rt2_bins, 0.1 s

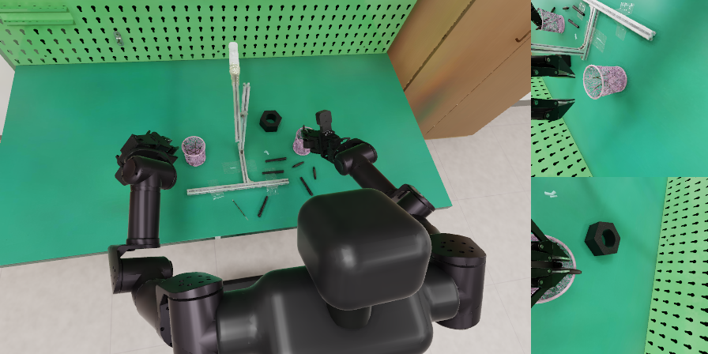R 652 -203 102, 75 23 -61, 29 -96 0, 10. L 574 318 205, 49 -37 -79, 75 65 16, 29. Camera 7 184 1154, 40 -17 -90, -15 -98 11

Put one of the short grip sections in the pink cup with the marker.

0 128 128 128 128 127 128 199 128 128 128 128 128 128 188
